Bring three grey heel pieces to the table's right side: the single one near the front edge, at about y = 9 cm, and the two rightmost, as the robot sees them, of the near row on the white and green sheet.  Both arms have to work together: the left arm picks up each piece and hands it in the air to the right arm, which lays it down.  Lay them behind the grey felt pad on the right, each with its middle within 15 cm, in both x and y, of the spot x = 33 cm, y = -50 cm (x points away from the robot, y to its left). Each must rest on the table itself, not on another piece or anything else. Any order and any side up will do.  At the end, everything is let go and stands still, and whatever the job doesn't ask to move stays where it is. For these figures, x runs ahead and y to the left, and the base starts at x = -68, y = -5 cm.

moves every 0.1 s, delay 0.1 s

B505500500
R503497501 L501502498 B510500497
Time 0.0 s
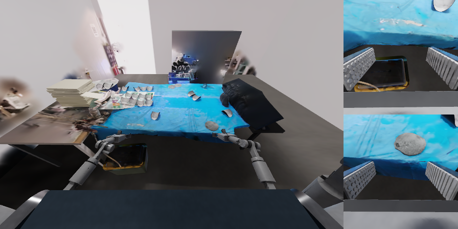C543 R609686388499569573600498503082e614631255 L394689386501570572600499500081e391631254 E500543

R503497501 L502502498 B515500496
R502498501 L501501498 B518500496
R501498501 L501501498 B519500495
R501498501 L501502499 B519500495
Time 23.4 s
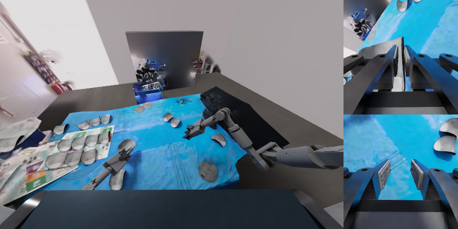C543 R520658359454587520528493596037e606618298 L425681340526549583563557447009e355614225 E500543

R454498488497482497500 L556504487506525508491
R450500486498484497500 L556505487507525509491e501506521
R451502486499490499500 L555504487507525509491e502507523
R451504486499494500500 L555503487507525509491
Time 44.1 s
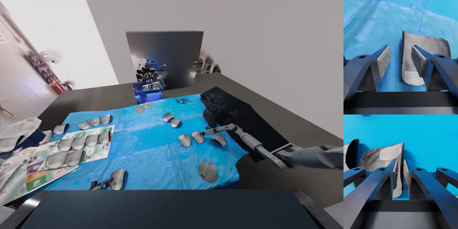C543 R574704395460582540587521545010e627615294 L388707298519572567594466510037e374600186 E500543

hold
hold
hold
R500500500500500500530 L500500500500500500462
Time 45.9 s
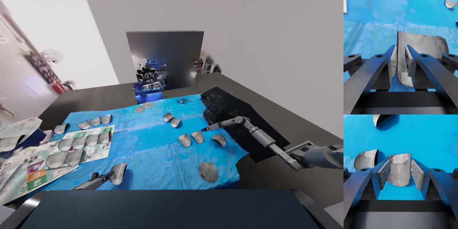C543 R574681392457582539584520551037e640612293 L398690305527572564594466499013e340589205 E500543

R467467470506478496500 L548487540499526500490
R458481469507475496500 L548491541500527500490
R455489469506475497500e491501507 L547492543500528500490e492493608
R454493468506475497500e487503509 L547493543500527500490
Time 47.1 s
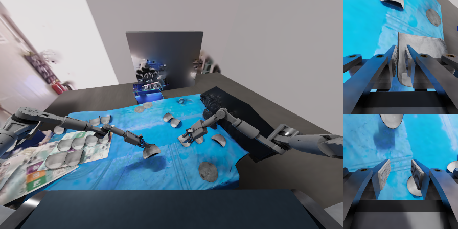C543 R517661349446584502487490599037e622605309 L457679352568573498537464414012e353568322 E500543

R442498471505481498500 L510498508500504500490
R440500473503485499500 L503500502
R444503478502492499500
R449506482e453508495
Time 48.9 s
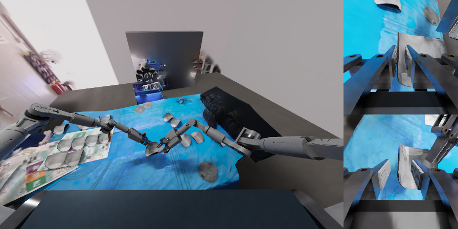C543 R474672335433572481463489592037e589611308 L459679353568573495534463413012e358568326 E500543

R486513494
R493506497
R498501498e500497504
Re502497504
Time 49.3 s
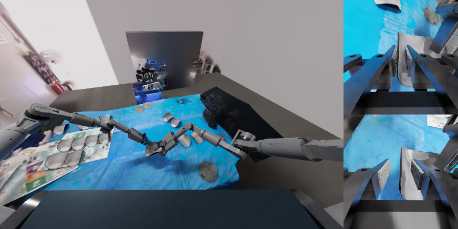C543 R469676332432570480463490592037e584612306 L459679353568573495534463413012e358568326 E500543

hold
hold
hold
R500500500500500500462
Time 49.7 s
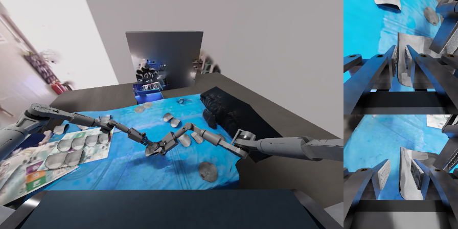C543 R469676332432570480463490592037e584611306 L459679353568573495534463413012e358568326 E500543

R500500500500500500462
R500500500500500500474
R500500500500500500491
R500500500500500500492
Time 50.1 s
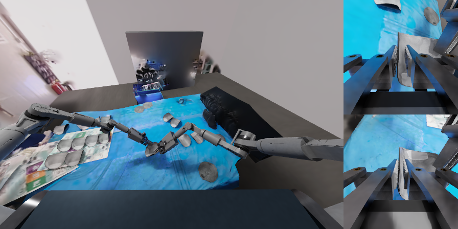C543 R469676333432570480463490592008e584611306 L459679353568573495534463413012e358568326 E500543

R499499500500500500492
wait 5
L499500500500500500527
L499500501500500500527
L500500501500500500524
L500500500500500500507
hold
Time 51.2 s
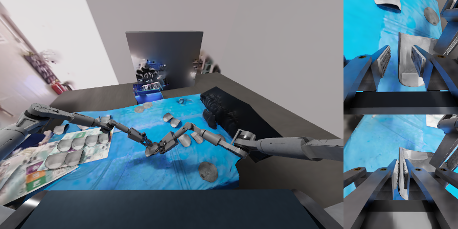C543 R469676333432570480463490592008e584611306 L459679353568573495534463413036e358567326 E500543

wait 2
L495495500
L491489501
L482481502
L475474502
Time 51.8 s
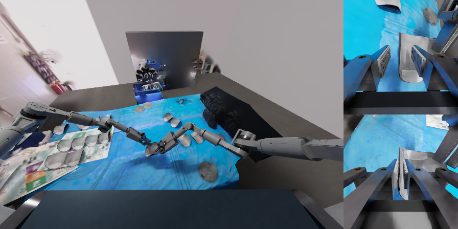C543 R469676333432570480463490592008e585611307 L455675353568573495534463413036e354563324 E500543

R509501501 L461470499
R517502501e519500504 L452469494
R533503502501501499493e533502501 L449477490
R546504504 L452486487
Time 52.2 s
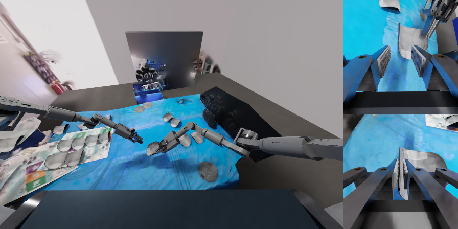C543 R473676334432570481463489592008e590611307 L439664351568573495534463414036e343554319 E500543

R556506504501502499493 L464492489
R562506505502502499493 L475496492
R565507505502502498493 L489498496
R563507505502502498492 L498499499
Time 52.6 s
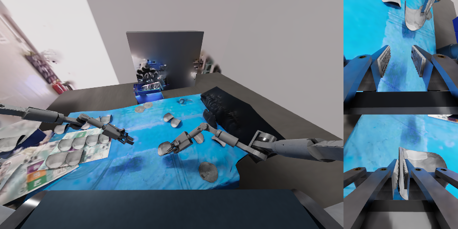C543 R497678335432572484465488593008e610613304 L426661347568574496535463414036e334550311 E500543

R564507504501502499493
R565507504501502499493
R565506504501502498493e542496478
R564506504501502498493e539495477
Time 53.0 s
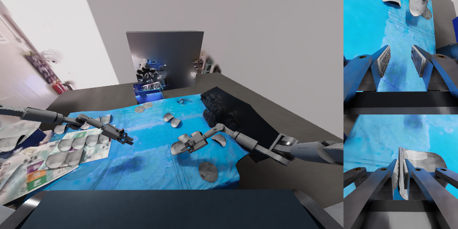C543 R523680337433573487467486593008e630611297 L426661347568574495535463414036e334549311 E500543

R562506505502503499493
R564506504502503498493
R559506503
R553505503501501499493
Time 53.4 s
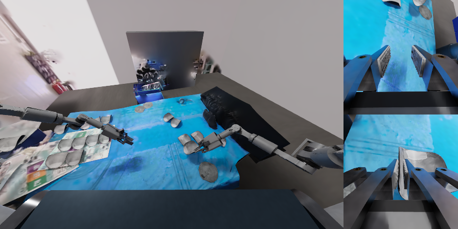C543 R549682339434574491469484594008e645608288 L426661347568574495535463414036e334549311 E500543

R538504502
R527503501500502499493
R513502501
R504501499
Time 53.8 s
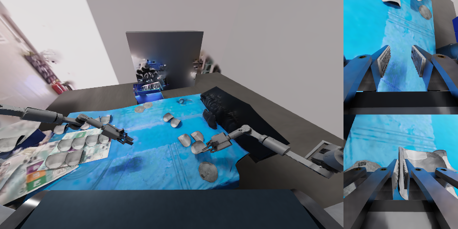C543 R564683339435575492471484594008e652604284 L426661347568574495535463414036e334549311 E500543

hold
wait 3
R500507500
R499514501
R498525501499500499492
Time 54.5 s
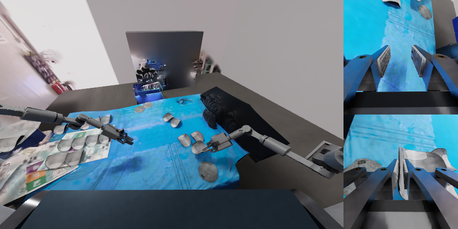C543 R564686340434575493471484594008e651606284 L426661346568574495535463414036e334549311 E500543

R498534500
R497530500
R498524500499501500492
R498518500
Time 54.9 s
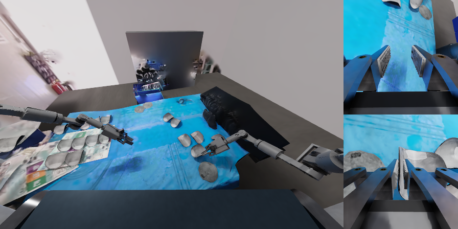C543 R564699339435576492471486595008e646610284 L426661346568574495535463414036e334549311 E500543

R498514500
R499507500
hold
hold
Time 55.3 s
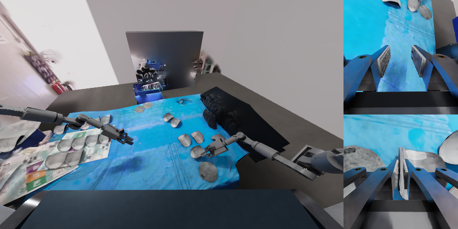C543 R564703339435576492472486595008e643611284 L426661346568574495535463414036e334549311 E500543

hold
R500500500500500499531
R500500500500500499531
R500500500500500500527
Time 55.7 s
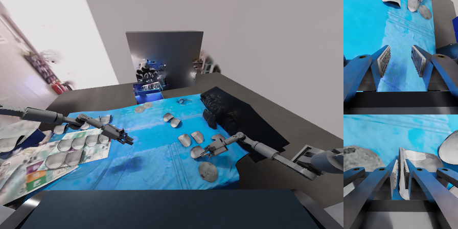C543 R564703339436576492472486595020e643611284 L426661346568574495535463414036e334549311 E500543

R500500499500500500509
hold
hold
hold
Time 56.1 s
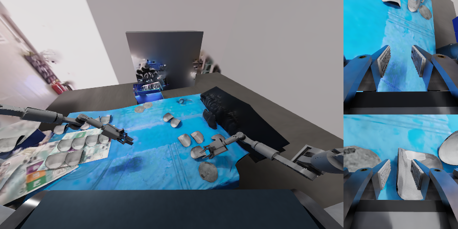C543 R563703339436576492471486595037e644611284 L426661346568574495535463414036e334549311 E500543

R505495501
R510489501
R518478502
R524468503
R527460503
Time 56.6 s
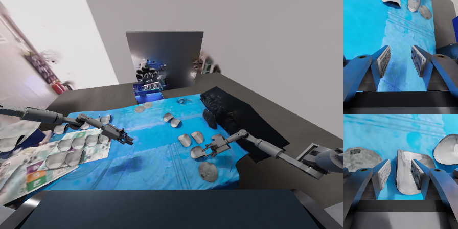C543 R568695340435576492471486595037e648608284 L426661346568574495535463414036e334549311 E500543

R525457503
R519467502
R513477502
R507489501
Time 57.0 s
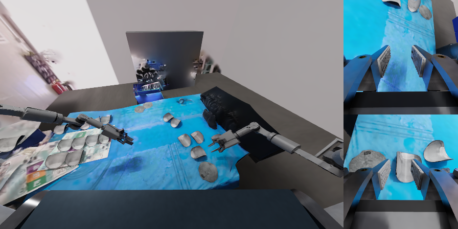C543 R577679342435576492471485595037e658599284 L426661346568574495535463414036e334549311 E500543

R502497500
hold
hold
hold
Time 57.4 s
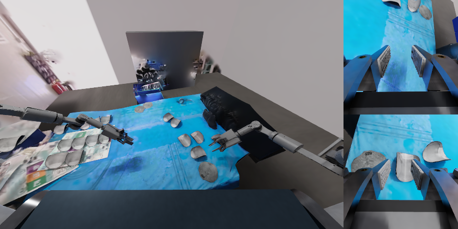C543 R577678342435576492471485595037e660598284 L426661346568574495535463414036e334549311 E500543

hold
hold
hold
hold
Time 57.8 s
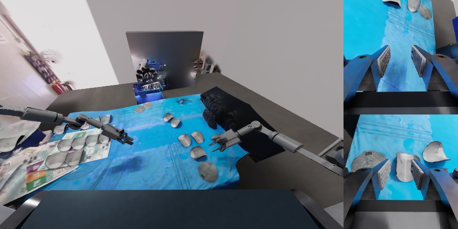C543 R577678342435576492471485595037e660598284 L426661346568574495535463414036e334549311 E500543

hold
hold
hold
hold
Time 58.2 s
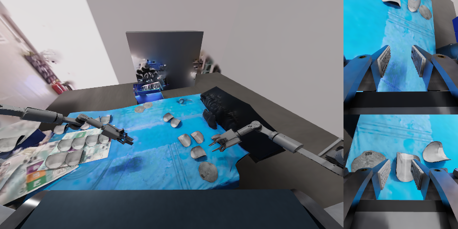C543 R577678342435576492471485595037e660598284 L426661346568574495535463414036e334549311 E500543

hold
hold
hold
hold
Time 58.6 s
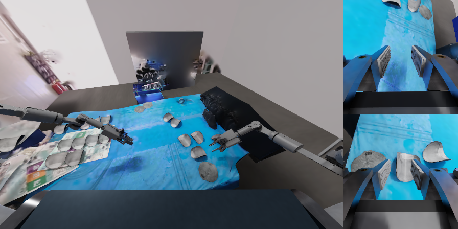C543 R577678342435576492471485595037e660598284 L426661346568574495535463414036e334549311 E500543

done
